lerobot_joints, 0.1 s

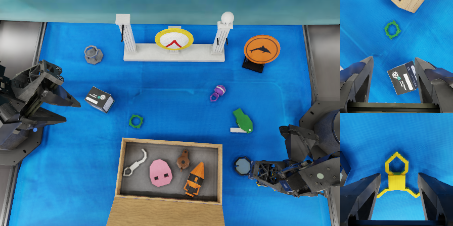R joints 31 -4 54 1 41 136, -121 -271 12, 0 -1 -100, -26 -96 1, 39. L joints 13 -45 51 -18 52 77, 3 219 206, -11 -58 -81, -56 71 -43, 44. Camera -137 -2 687, 28 1 -96, 2 -100 -1
{"right_j1.pos": 31.4, "right_j2.pos": -4.0, "right_j3.pos": 54.0, "right_j4.pos": 1.0, "right_j5.pos": 40.7, "right_j6.pos": 135.7, "right_grip.pos": 56, "left_j1.pos": 12.8, "left_j2.pos": -45.4, "left_j3.pos": 51.5, "left_j4.pos": -17.8, "left_j5.pos": 51.7, "left_j6.pos": 77.0, "left_grip.pos": 62}

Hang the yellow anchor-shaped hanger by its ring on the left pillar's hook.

{"right_j1.pos": 31.4, "right_j2.pos": -3.5, "right_j3.pos": 53.5, "right_j4.pos": 1.0, "right_j5.pos": 40.8, "right_j6.pos": 135.7, "right_grip.pos": 54, "left_j1.pos": 12.8, "left_j2.pos": -45.4, "left_j3.pos": 51.5, "left_j4.pos": -17.8, "left_j5.pos": 51.7, "left_j6.pos": 77.0, "left_grip.pos": 62}
